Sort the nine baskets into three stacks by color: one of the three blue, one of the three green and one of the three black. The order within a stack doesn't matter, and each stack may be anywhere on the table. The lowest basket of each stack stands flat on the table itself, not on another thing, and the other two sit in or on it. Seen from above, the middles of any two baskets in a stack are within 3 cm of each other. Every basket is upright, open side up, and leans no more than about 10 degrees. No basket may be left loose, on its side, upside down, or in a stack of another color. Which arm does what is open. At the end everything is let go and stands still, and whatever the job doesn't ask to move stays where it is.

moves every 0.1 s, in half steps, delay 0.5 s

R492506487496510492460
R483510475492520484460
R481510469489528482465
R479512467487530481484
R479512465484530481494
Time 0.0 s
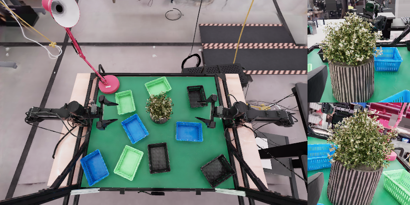C567 R553686317401506515513475596073 L451681313600500505505503400078

R477514463484530481500
R478514462483530480500
R480514463483530480500
R480512463481530481500
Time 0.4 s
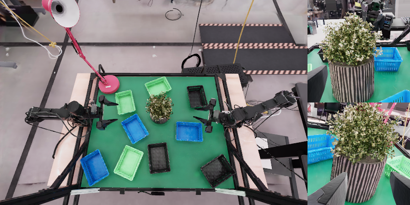C567 R549688311407521531528481594032 L451681313600500505505503400078

R478512462480528483500
R478512462479528485500
R478512462477528483500
R479514457476528485500
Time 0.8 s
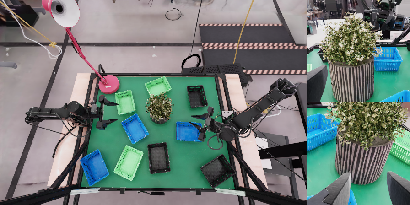C567 R545692304418537544541485590032 L451681313600500505505503400078

R479514457476528485500
R479514457476526485500
R478512459475526487500
R478512459474526488500
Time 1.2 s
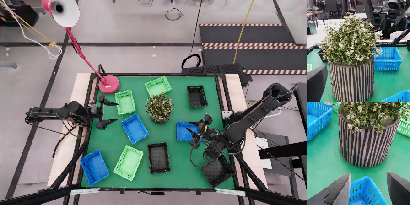C567 R541694296433553552557492582032 L451681313600500505505503400078

R479514457473526490500
R478514456472526491500
R476514455472526491500
R476514455470526493500
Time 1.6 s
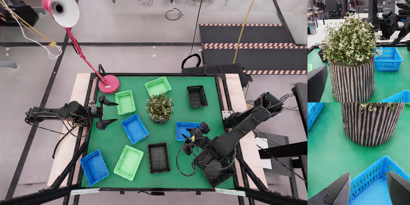C567 R537697288449568553571498571032 L451680313600500505505503400078

R476514455470526493500
R476516455471526496500
R476516455470524497500
R475518457470524497500
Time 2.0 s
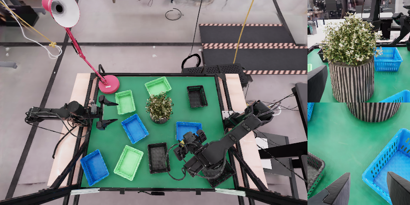C567 R531700278465582546584506554032 L451680313600500505505503400078

R474516458471522499500
R483510473482514501500
R487510478486512502500
R485512479486510502500
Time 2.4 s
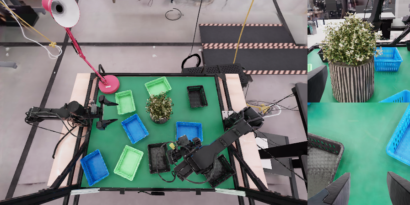C567 R527703269474591533592513536032 L451681313600500505505503400078

R487512481484510501500
R489510485487510501500
R493506490493506500500
R493508492494506501500
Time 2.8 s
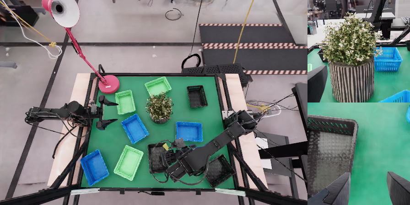C567 R523705264476594525595517526032 L451681313600500505505503400078

R493506492494504501500
R495506494494504501500
R496506492494504501500
R495508494493506502500
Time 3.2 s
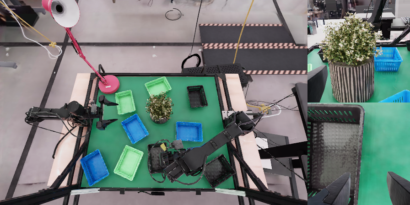C567 R521708261477596518596520517032 L451681313600500505505503400078

R496508495494504501500
R497506498
hold
hold
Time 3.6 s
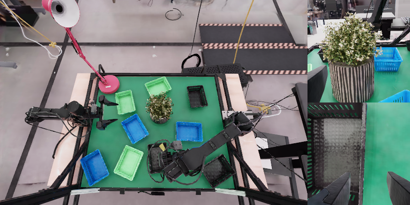C567 R520709259476596515597521514032 L451681313600500505505503400078

hold
hold
hold
hold
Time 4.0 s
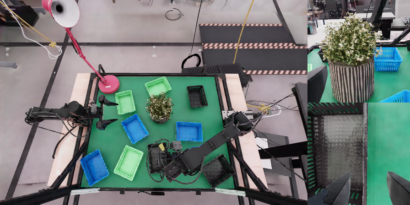C567 R519710259476596513597522512032 L451681313600500505505503400078

R493518502
R487536508
R488544506501500498500
R491542506
R494532505
R495526504
R499514502500500497468
R500506500498500499468
R500500500500500500481
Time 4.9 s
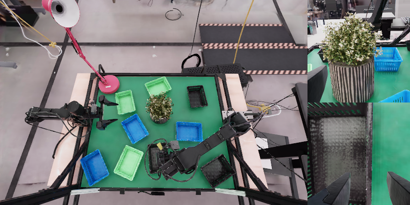C567 R517717260477596514597522512032 L451681313600500505505503400078

hold
hold
hold
R500474500
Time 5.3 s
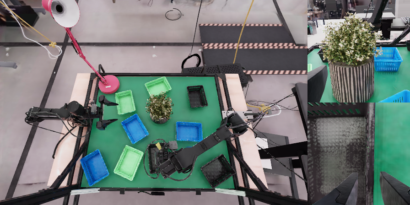C567 R516720261477597513597521512005 L451681313600500505505503400078

R502448501
R500426500
R500420500
R500452500
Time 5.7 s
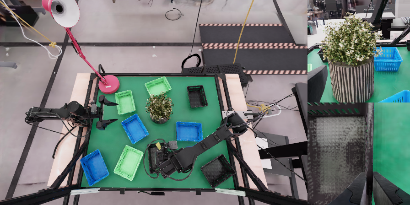C567 R516720261477597513597521512005 L451681313600500505505503400078

R500484500
hold
hold
hold
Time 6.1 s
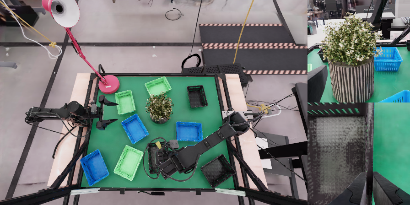C567 R516708261478597514597521512005 L451681313600500505505503400078

R511490515
R523474529
R538478543
R547486547
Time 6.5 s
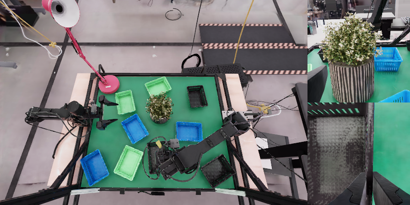C567 R516706261478596514597521512005 L451681313600500505505503400078

R556496546
R556496541
R559496538
R560498537
R561500535
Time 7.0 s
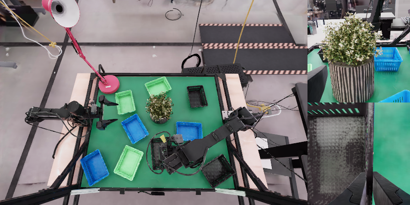C567 R523702268477596514597521512005 L451681313600500505505503400078

R562500533
R562502533
R563502536
R562500538
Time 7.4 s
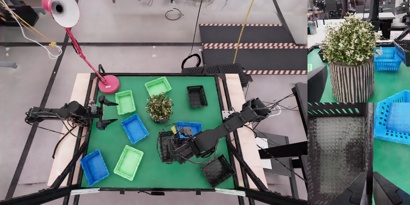C567 R536701277477596514597521512005 L451681313600500505505503400078

R559500538500502497496
R556500541
R556502546
R549502551
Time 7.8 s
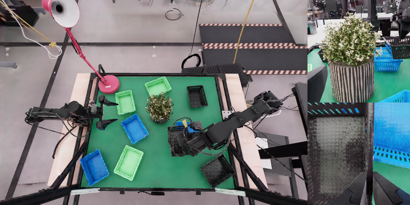C567 R547701283477596514597521512005 L451681313600500505505503400078

R546500556
R541500560
R535500560
R527500565
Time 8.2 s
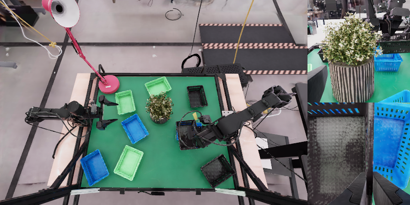C567 R560701292478597514597521511005 L451681313600500505505503400078

R523500567
R517500567
R515500568
R511500570
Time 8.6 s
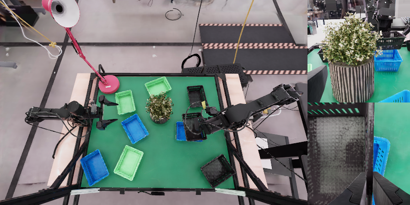C567 R568701304478597513597521510005 L451681313600500505505503400078

R511500570
R511500570
R509500569
R509500569499500502496
